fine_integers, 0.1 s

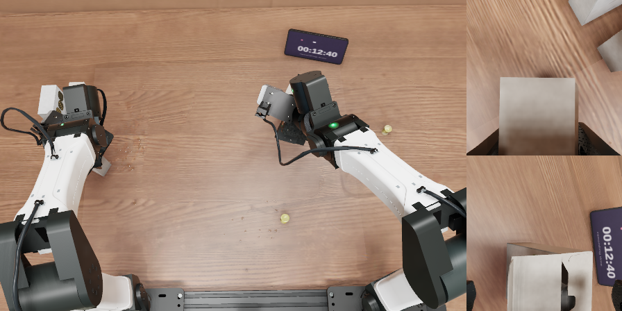R 418 -91 111, 64 14 -75, 75 -33 58, 92. L 322 371 84, 21 41 -89, 88 -48 -2, 43. Camera 31 36 905, 32 1 -95, -1 -100 -1
41795,-9093,11142,21613,16093,9221,9181,32205,37138,8420,-24368,-14403,-5753,4335

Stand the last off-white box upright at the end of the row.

42173,-8972,10778,21708,15999,9192,9198,32190,37176,8419,-24371,-14397,-5764,3780
